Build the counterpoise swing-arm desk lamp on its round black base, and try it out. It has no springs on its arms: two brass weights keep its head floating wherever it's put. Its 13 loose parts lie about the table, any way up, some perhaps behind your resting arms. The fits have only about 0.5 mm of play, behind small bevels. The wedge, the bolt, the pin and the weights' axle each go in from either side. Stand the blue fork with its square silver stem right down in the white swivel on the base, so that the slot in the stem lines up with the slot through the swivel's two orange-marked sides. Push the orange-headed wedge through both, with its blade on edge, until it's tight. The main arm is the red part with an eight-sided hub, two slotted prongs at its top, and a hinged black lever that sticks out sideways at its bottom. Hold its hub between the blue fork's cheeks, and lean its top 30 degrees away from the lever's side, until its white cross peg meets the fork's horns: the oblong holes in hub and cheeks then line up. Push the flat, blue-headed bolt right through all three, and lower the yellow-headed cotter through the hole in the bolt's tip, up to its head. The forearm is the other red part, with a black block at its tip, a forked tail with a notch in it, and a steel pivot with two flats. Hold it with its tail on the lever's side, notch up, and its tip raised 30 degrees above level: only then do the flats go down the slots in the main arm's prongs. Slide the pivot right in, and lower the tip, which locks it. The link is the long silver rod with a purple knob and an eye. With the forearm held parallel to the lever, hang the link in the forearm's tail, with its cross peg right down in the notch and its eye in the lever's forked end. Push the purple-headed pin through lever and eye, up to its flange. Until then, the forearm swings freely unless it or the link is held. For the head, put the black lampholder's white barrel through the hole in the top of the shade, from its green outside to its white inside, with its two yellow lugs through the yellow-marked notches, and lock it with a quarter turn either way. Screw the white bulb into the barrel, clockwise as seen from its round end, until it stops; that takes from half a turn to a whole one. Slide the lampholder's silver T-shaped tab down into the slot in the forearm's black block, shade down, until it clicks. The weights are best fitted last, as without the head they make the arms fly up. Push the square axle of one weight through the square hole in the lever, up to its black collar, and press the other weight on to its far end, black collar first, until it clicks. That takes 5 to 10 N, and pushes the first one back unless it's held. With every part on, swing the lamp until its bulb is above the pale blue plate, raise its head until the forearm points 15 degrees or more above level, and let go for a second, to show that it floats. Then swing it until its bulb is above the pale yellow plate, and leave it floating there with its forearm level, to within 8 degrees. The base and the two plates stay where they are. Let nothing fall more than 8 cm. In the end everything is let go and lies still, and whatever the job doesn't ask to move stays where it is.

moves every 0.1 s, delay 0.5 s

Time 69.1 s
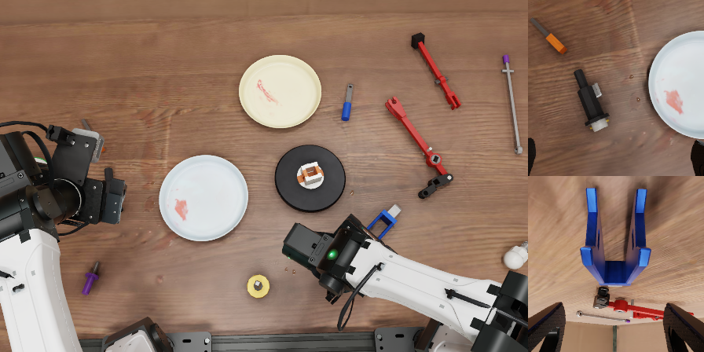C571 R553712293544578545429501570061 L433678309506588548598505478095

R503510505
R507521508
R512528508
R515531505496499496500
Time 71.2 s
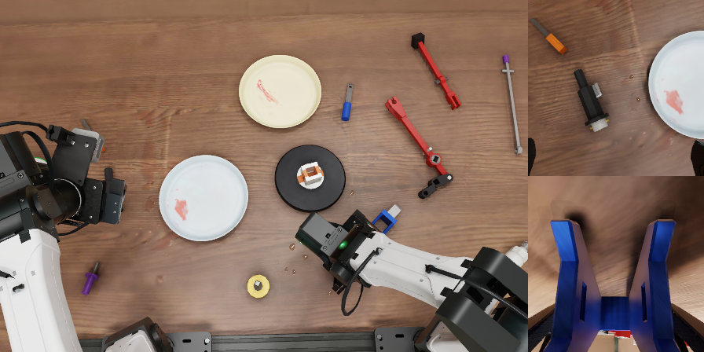C571 R558724297545578544429500571061 L433678309506588548598505478095

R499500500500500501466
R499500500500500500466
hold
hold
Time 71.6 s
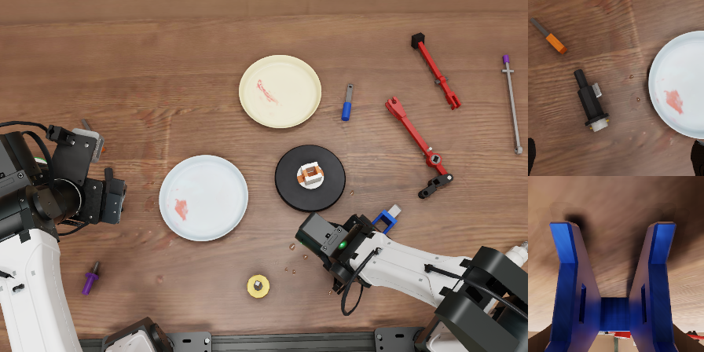C571 R558724297545578544429500571035 L433678309506588548598505478095

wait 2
R498486498 L513503504497501496500
R496472496 L526505507495503492500
R487456505504510512490 L546509513492506485500
R473445518511519526490 L561511517490508481500
R467448526515528535490 L570512519489509477500
R470457525514534538490 L573511519488508476500
R472466522512536540490 L574510518487508475500
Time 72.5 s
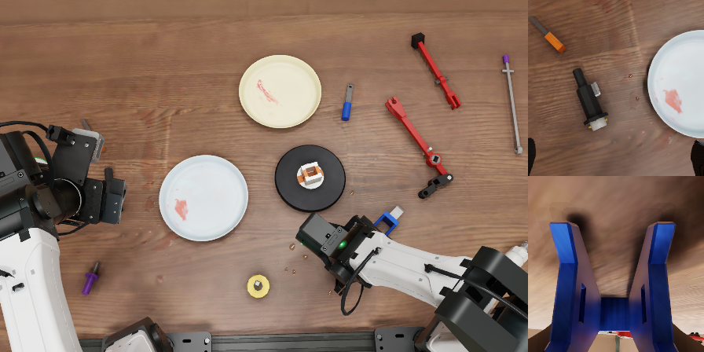C571 R561722294550577540430509571035 L435679309509589545597501478095

R472467521512537541490 L576509518486508475500
R472467521512536540490 L576508518486509475500
R472468520511535539490 L577508518487509474500
R472469520512534538490 L573506517488508475500
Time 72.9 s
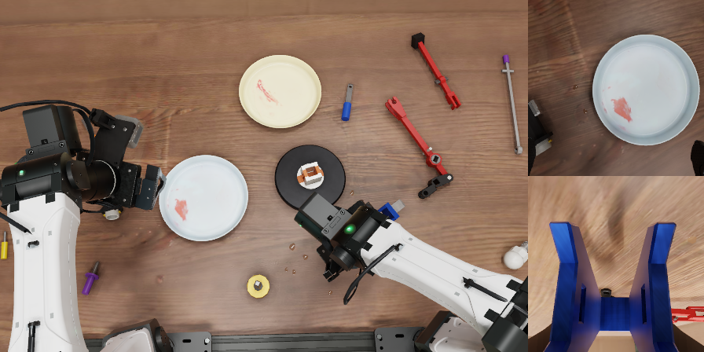C571 R553708301538584538449485584035 L455683315531590531592479468095

R473469521512533538490 L570505514487508476500
R473469522512533538490 L558502510489507480500
R474468522512533538490 L549501507491506483500
R475469521511532537490 L531498502494504488500
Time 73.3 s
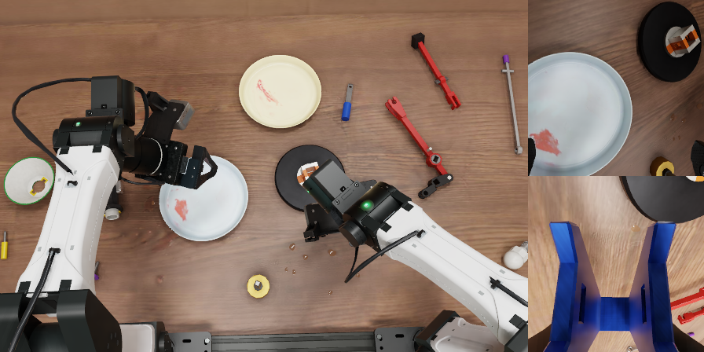C571 R547702306521591535491466594035 L478688322554583514581453464095

R477469519510530535490 L520497500497503492500
R479472516509528533490 L512497499499502496500
R480475514508526532490 L510498499499502497500
R483478513508525530490 L509500498
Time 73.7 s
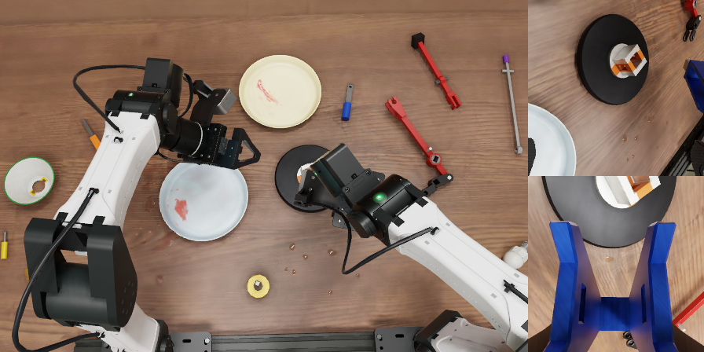C571 R541699311506592540528460588035 L494691326569573501568436465095

R487483510506524527490 L508501498
R489486508505523526490 L507501498
R489486508506523525490 L504501499
R490489508506522524490
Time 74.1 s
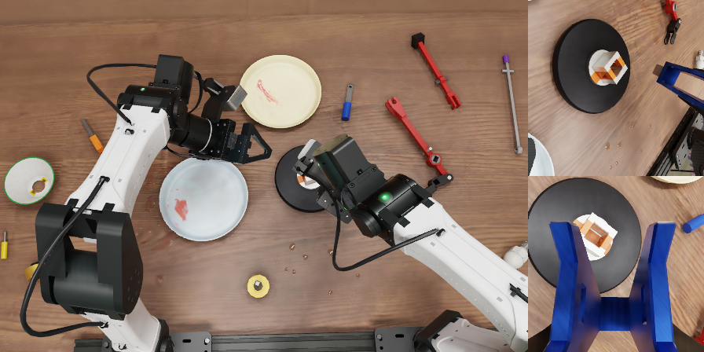C571 R534694319489586551566468568035 L498690327573568498563430466095

R489491508506522524490
R493500505504516517490
R497510502503511511490
R500510499501506505490
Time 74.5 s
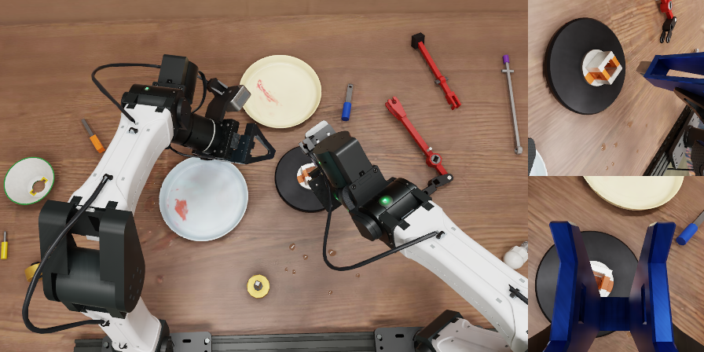C571 R530692323483579559586483548035 L500690326574567496562429466095

R500504498501503502490
R498495499502502502490
R498492500503501502490
R498492500503501502490
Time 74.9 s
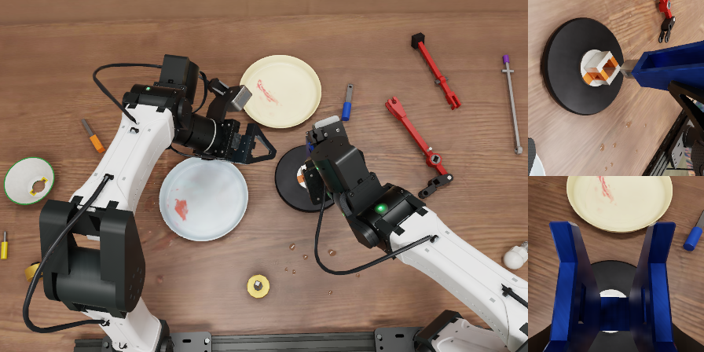C571 R527692326479573565594497533035 L500690326575566496562429466095

R498492500503500502490
R498493500503500502490
R499493500
R500494500
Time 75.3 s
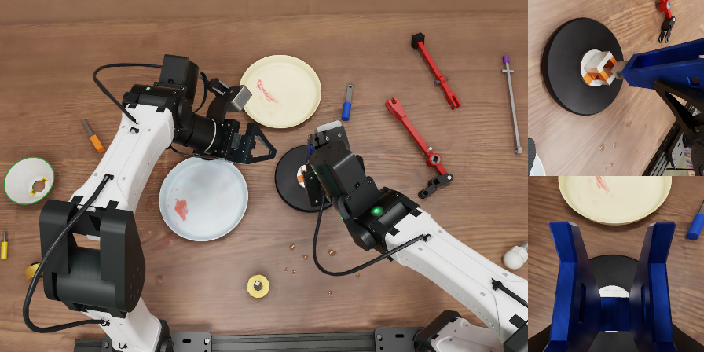C571 R528696325480573565595499530035 L500690327575566496562429466095

R500493500
R500495500
R500498500
hold
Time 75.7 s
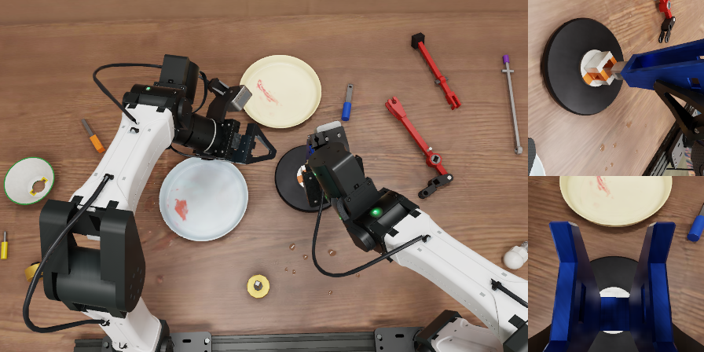C571 R528696325480573566596500530035 L500690327575566496562429466095

hold
hold
hold
R498504501
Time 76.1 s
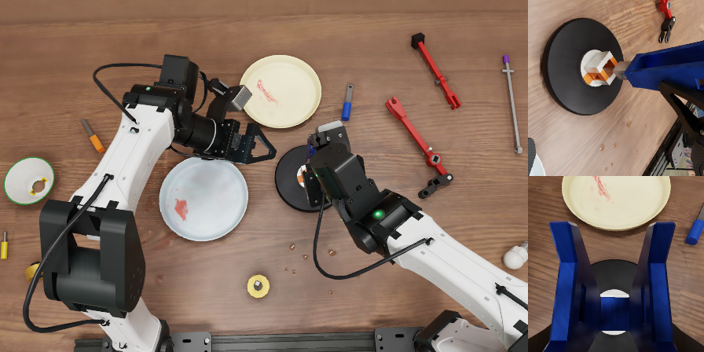C571 R528694325479571567596500529035 L500690327575566496562429466095

R497508502
R498510501
R500512499
R500513499497499497490
R500513500498499498490
R500514502498500498490
R501516503497500497490
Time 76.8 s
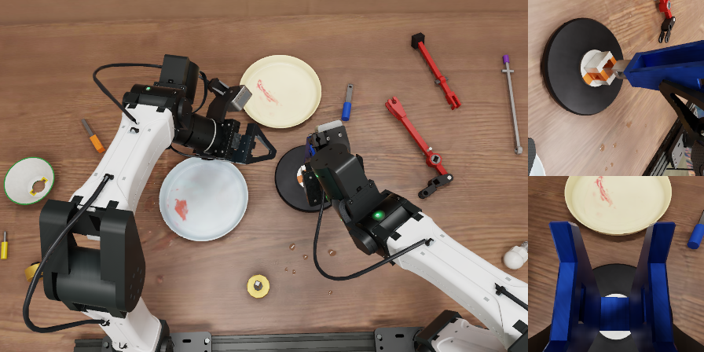C571 R527694326478569568595501530035 L500690327575566496562429466095

R501518503497500497490
R500517504497500497490
R501514503498500498490
R502512502498500498490
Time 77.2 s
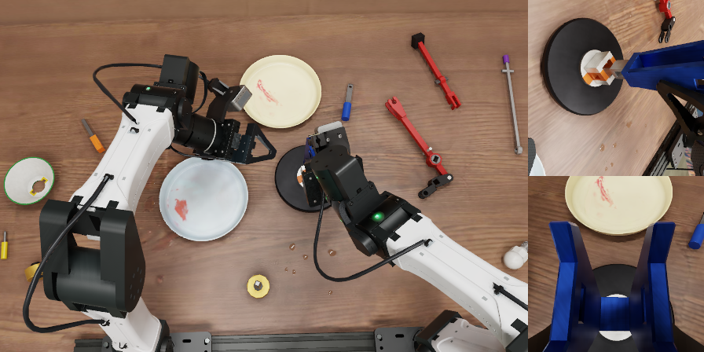C571 R527695326477569569595502530035 L500690327575566496562429466095

R502511501498500498490
R502511501498500498490
R502511501498500498490
R503511501498500498490
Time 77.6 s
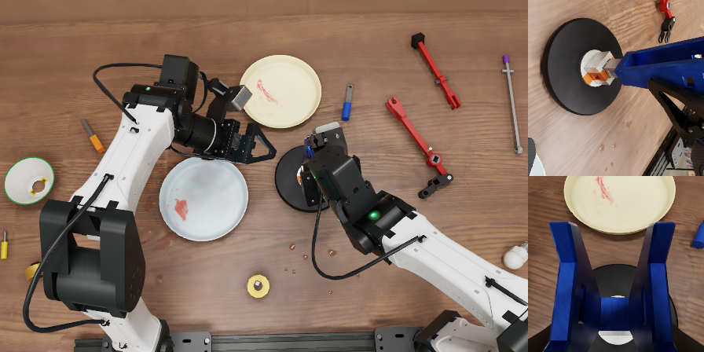C571 R526697327478570568596501530035 L500690327575566496562429466095

R503511501497500497490
R503511501497500497490
R503510501497500498490
R502510501498500498490
R501510500498500498490
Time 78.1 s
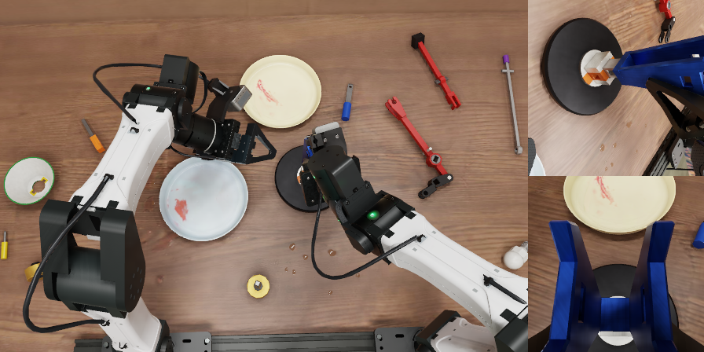C571 R526697327478569569596501530035 L500690327575566496562429466095

R501510499497499498490
R501510499497499498490
R501510499497499498490
R501505497497499497490
R501501496497499498490
R501496495498499498490
R501488496
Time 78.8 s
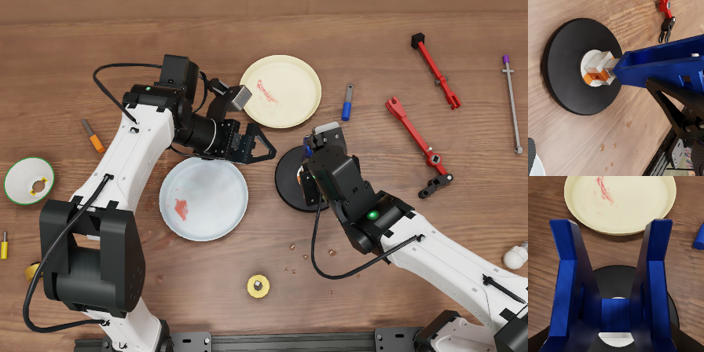C571 R526697327478569569595501530035 L500690327575566496562429466095

R502484495
R502479495
R501483496
R498488500
R497488502502500502490
R497488502
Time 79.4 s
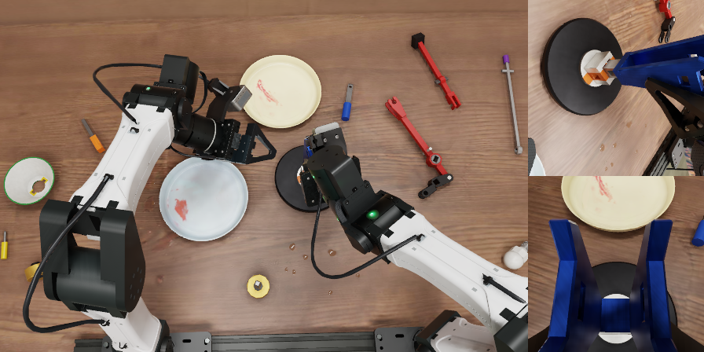C571 R527697326479571568596500529035 L500690327575566496562429466095

R496488502
R496488502
R496488502
R497488502
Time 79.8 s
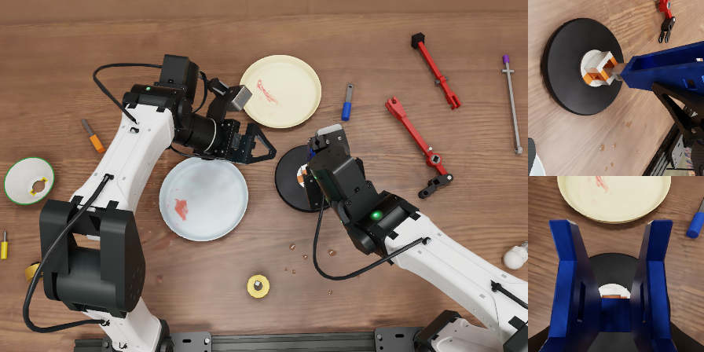C571 R528697324481573566596499529035 L500690327575566496562429466095

R497488502502500502490
R496488502503500502490
R496489502503500502490
R498493502
R500496502
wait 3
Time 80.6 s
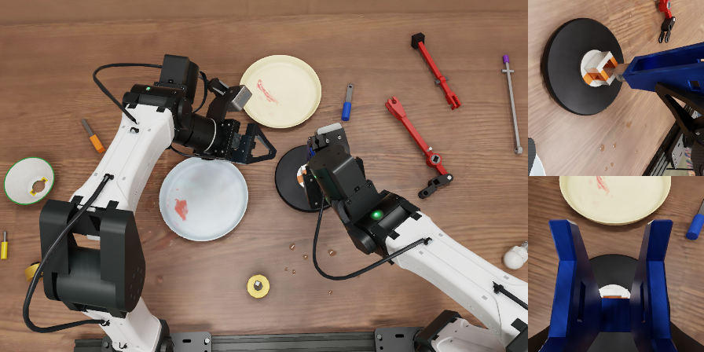C571 R527695324480572566595499530035 L500690327575566496562429466095

hold
R501504502
R501507504501499501490
R502509503
R504513499
R505517495496499497490
R505517495496499497490
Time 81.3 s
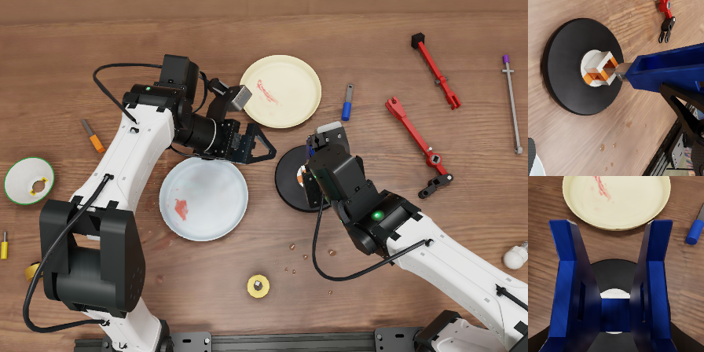C571 R527694325480571567596500529035 L500690327575566496562429466095

R505517495496499497490
R505517495496499497490
R505517495496499497490
R504515496497499498490
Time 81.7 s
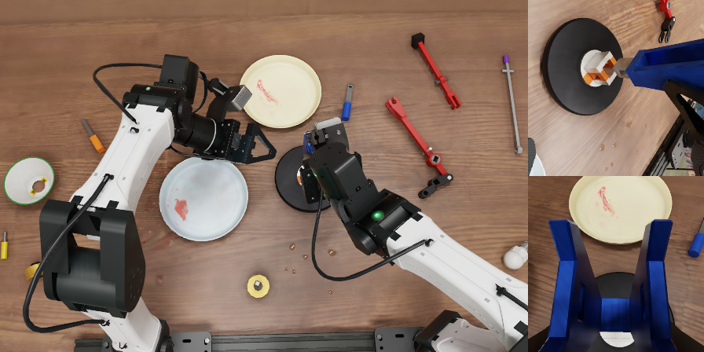C571 R526692327477568570596502529035 L500690327575566496562429466095

R503511498497499498490
R501507499
R500503499
hold
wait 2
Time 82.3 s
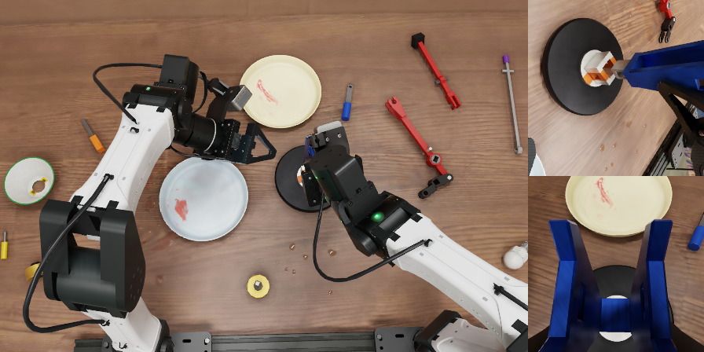C571 R527695326478570568595501530035 L500690327575566496562429466095

R501502500
R501503500
R501504500
R501505500
R501504501
R501504501
R500505502
R499507503
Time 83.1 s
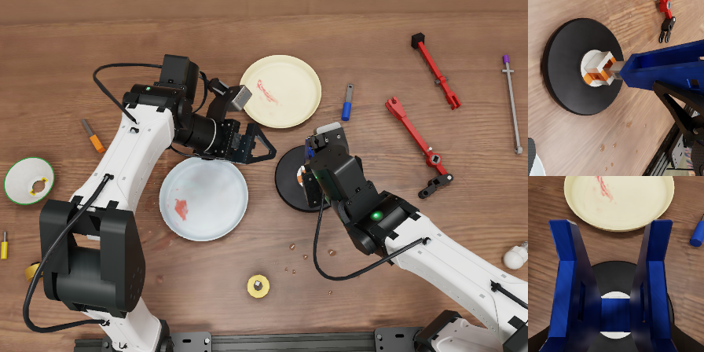C571 R527696325478571567595500531035 L500690327575566496562429466095

R499509503
R499511502
R500508501
R501505500
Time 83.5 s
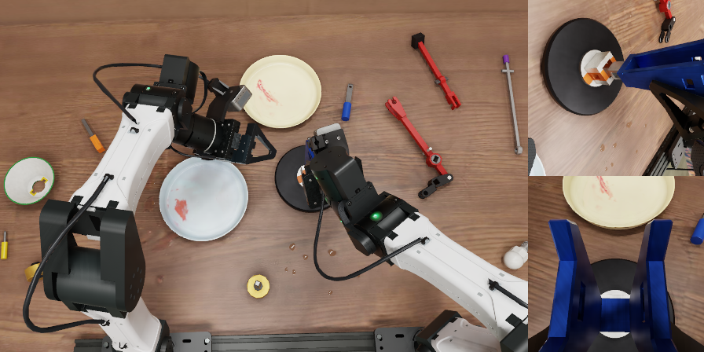C571 R527697326478570568595500531035 L500690327575566496562429466095

R501502500
hold
hold
hold
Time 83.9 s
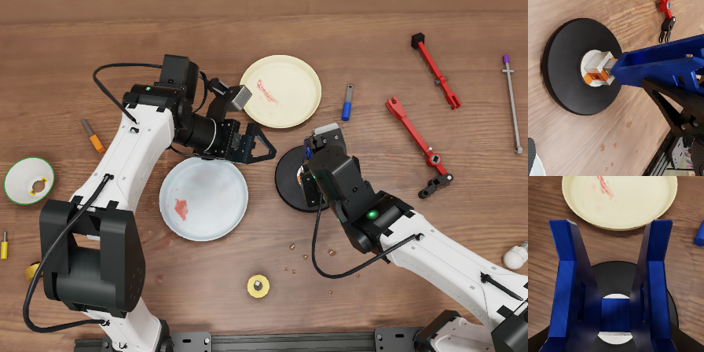C571 R526699327478571567595500531035 L500690327575566496562429466095

hold
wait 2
R500504500
R500507500
R500508500
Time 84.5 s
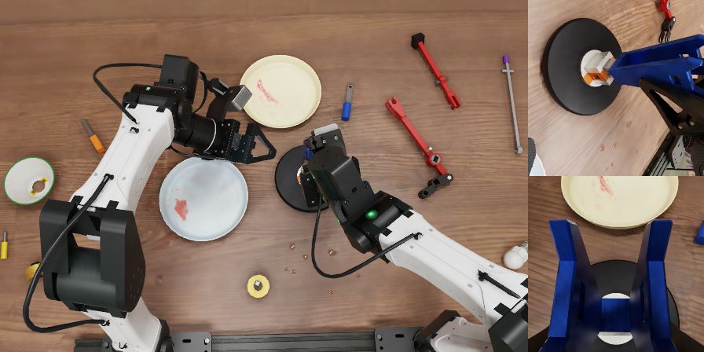C571 R526700327478571567595500531035 L500690327575566496562429466095

R500508500
R499508499
R499508499
R499507499
R499507499
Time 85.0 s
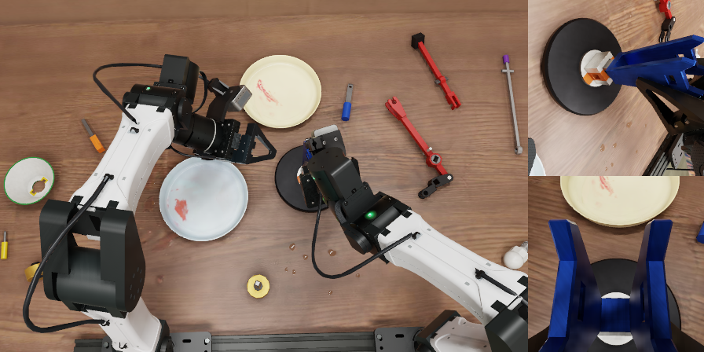C571 R526701327478571567595500531035 L500690327575566496562429466095

R499505499
R499504499
R499504499
R499504499
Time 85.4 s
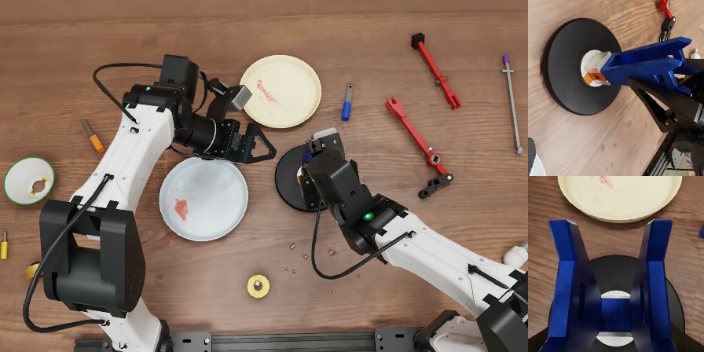C571 R526704327478571567595501531035 L500690327575566496562429466095

R499504499
R499504499
R499504499
R499504499
R499504499
R499504499
R499504499
R499504499
R499504499
R498504499500509500490
R498504498500518500490
R500504500500524500490
R500503501500525500490
R500503501500518501518
R500503501500511501518
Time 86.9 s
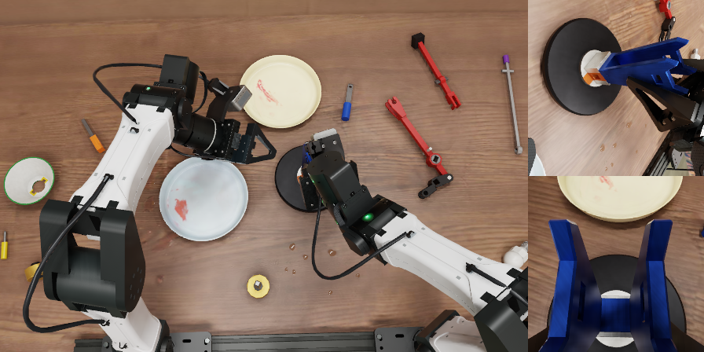C571 R526704327478570568595501530035 L500690327575566496562429466095

R500503501500507500516
R497496502501504501500
R496493502502503501500
R495493502
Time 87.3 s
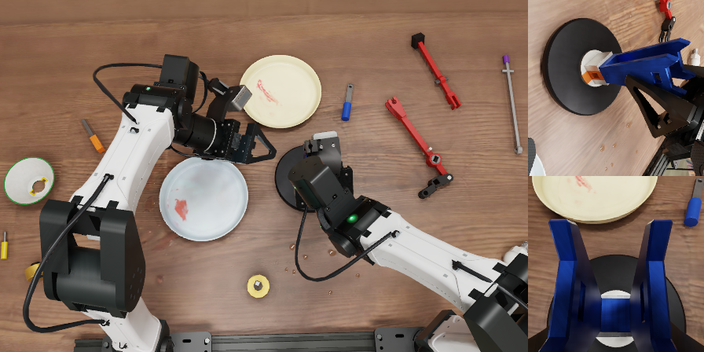C571 R526704327491570571599500512035 L500690327575566496562429466095

R494493503
R495494503
R498497501
hold
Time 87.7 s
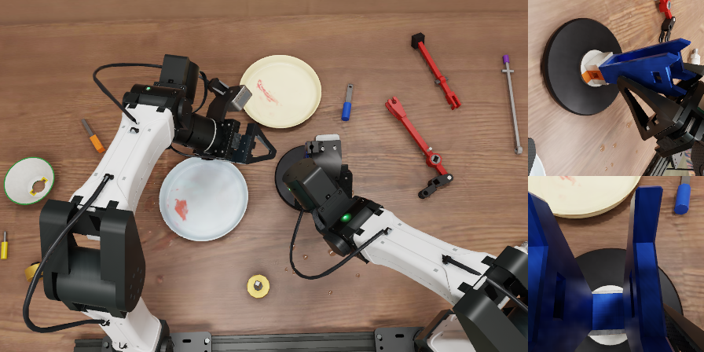C571 R528707326497571570600500505052 L500690327575566496562429466095

hold
hold
R500500491 L484504503503493505460
R500499482 L468508507506486509460
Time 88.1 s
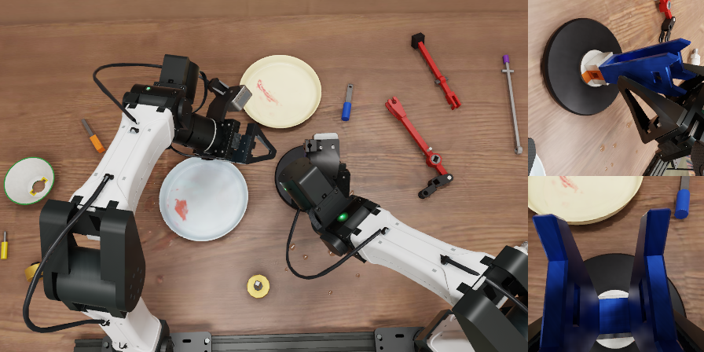C571 R526705327497570571600501504052 L500690327575566496562429466095

R501499475 L445515506508476516460
R506497472 L425516507510468520472
R512498472 L414517508511463523484
R515498474499501500500 L412521507511461525500
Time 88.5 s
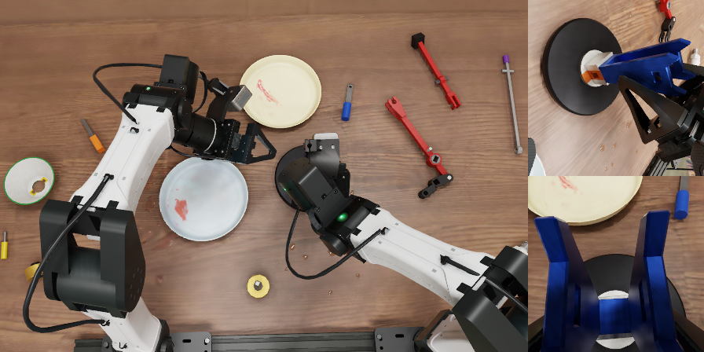C571 R526705327497570571600500504052 L500690327574567497562429465085

R528494483498500500500 L411524506510460525500
R538490490497499500500 L410526504509459525500
R545487494495496499500 L408526503509458524500
R547489495493494498500 L407525500509457524500
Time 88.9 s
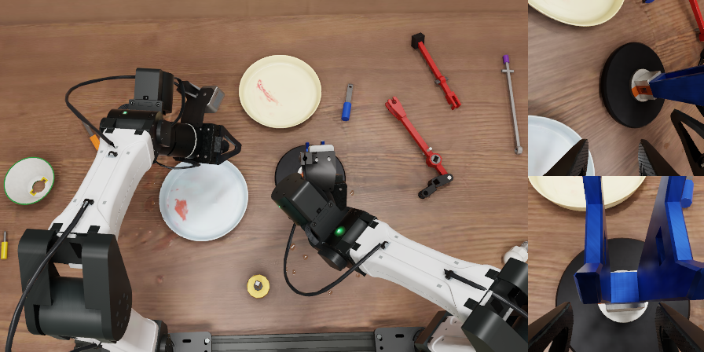C571 R525705320496570571600500505052 L486695332563575522577444470030

R546490493492491497500 L406524498510457524500
R544492491492488497500 L406523496510457524500
R548490491491487497500 L410526493508459521500
R551487491491485497500 L415533489505460519500
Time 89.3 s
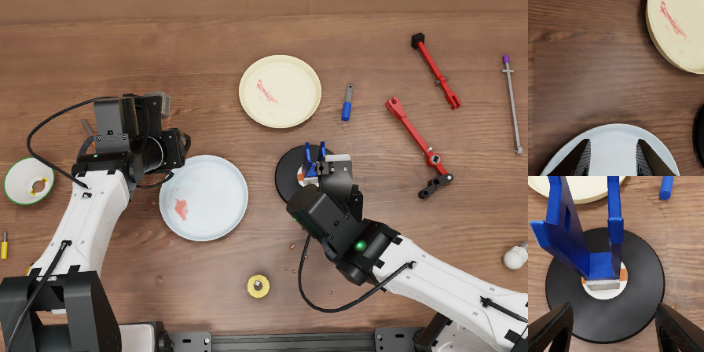C571 R535699315498571570600500503052 L457701339524578558596471498029

R555480493491483498500 L435535487501469513500
R555468497493480500500 L453533488498478508500
R554462500495478500500 L471524486496486504500
R551463501496476500500 L481514486497491502500
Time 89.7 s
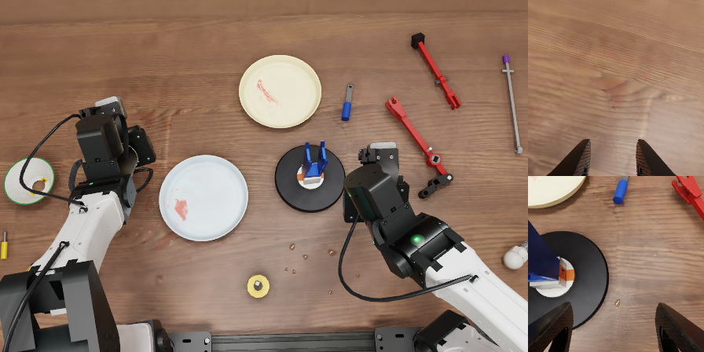C571 R550693315499575566600498504052 L435704345486565575596489527029

R539471503498476500500 L487505489499493501500
R531477504499478501500 L489503490499494501500
R512484504502481501500 L490505489498494500500
R501490505504486501500 L490505489499495500500
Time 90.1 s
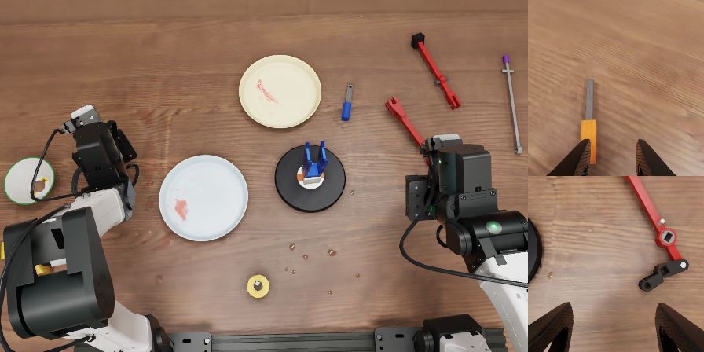C571 R579686312501586552600495506052 L417714346458558570586500551029

R493494503504490502500 L492505491499496500500
R495496501503494503500 L496505492499497500500
R496496501503496503500 L499503496
R497496501503496503500 L500502498
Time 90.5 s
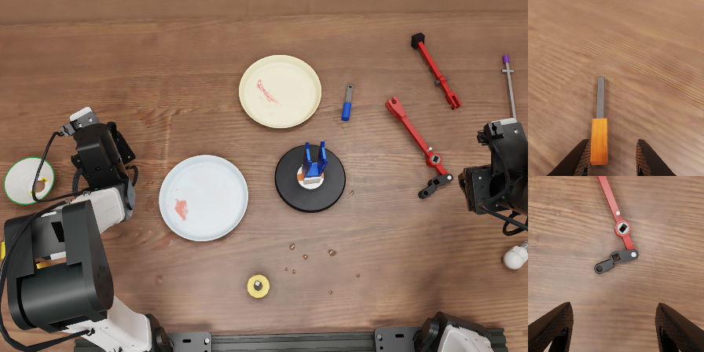C571 R593680312496589545598496518052 L416714346456557569585501553029

R497497501502497503500
R497497501502498502500
R498498501
hold
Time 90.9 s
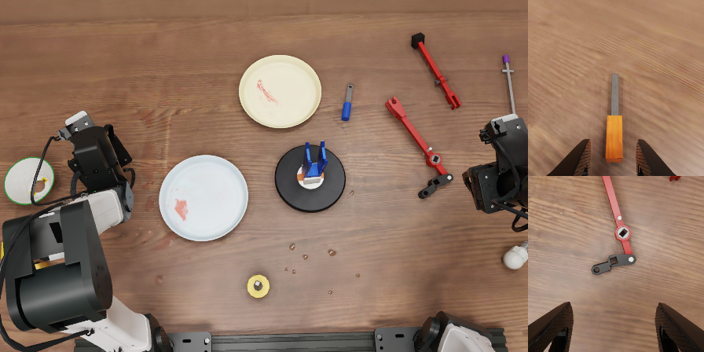C571 R593679313493589545597495526052 L413715344453557567583502556029

hold
hold
hold
L498511506
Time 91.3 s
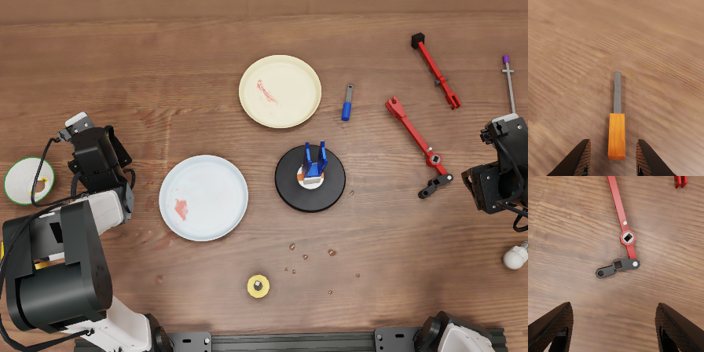C571 R592678313489588547596497529052 L413715344453557567582502557029

L495521512499501499500
L492528515
L488522521
L489509524504502500500
L492505522503502501500
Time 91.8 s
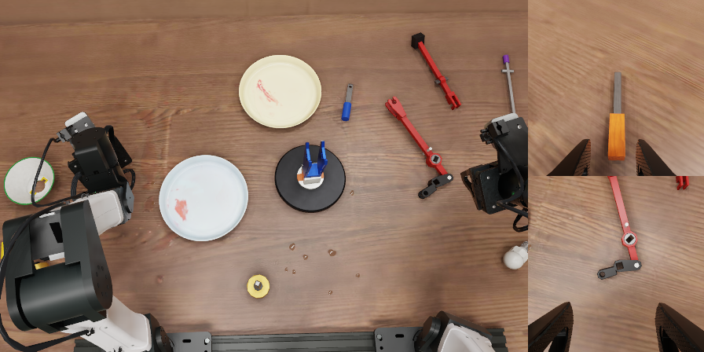C571 R592678313488587547596497529052 L413715344453557567582501557029

L496499517503503501500
L498497513502503501500
L499497509
L499497508
